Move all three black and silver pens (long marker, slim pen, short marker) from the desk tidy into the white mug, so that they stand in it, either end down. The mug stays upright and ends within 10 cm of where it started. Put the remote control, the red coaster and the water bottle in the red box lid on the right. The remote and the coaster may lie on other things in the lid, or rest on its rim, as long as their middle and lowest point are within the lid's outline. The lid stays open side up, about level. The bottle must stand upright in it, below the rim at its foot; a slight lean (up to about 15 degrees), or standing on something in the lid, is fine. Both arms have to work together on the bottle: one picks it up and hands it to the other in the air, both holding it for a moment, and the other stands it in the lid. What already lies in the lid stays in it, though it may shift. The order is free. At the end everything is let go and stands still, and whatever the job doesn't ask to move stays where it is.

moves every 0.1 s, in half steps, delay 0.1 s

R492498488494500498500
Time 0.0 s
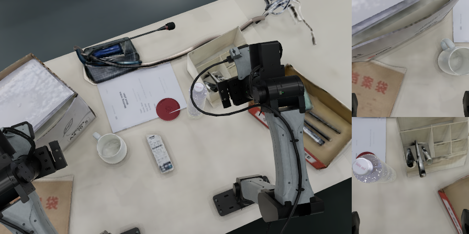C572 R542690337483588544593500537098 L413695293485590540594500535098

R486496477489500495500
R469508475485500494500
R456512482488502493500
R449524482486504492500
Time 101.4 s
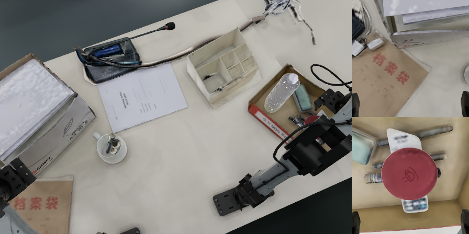C572 R623734329496600498565501424097 L394694277472590533577500564094

R506494507
R507494505
R507494505
R505494504
R503496503
hold
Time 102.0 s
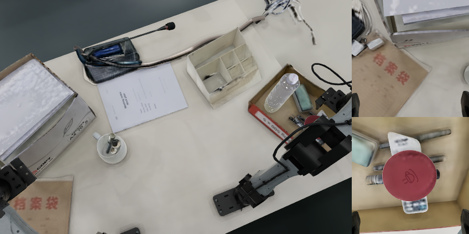C572 R624733329497600499565501424097 L394694277472590533577500564094

hold
hold
hold
hold
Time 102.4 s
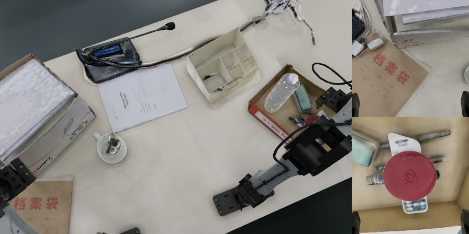C572 R624733330498600500565501424097 L394694277472590533577500564094

hold
hold
hold
hold
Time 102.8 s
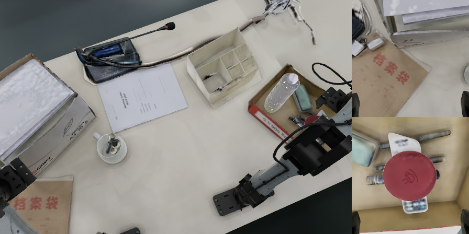C572 R624733330498600500565501424097 L394694277472590533577500564094

hold
hold
hold
hold
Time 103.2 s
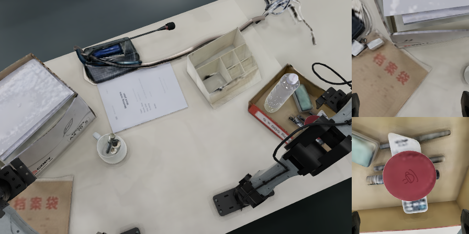C572 R624733330498600500565501424097 L394694277472590533577500564094

hold
hold
hold
hold
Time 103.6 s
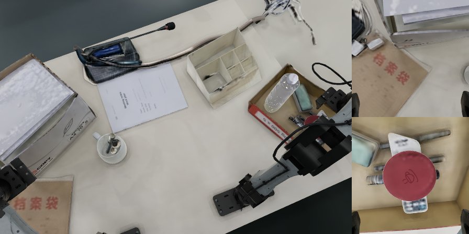C572 R624733330498600500565501424097 L394694277472590533577500564094

done
